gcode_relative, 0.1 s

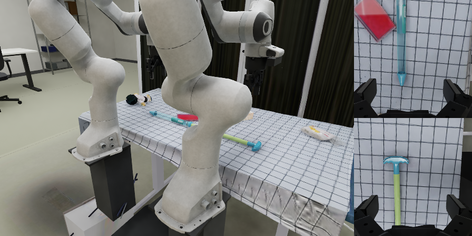R 354 -243 249, 2 -2 -100, -100 -5 -2, 85. L 344 264 258, 2 -2 -100, -100 -5 -2, 85. Camera -482 -571 520, 70 60 -39, 65 -76 0

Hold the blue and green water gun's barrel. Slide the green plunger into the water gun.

T1 G91 G1 X3.7 Y-0.2 Z-10.7
T2 G91 G1 X2.3 Y3.0 Z-9.5
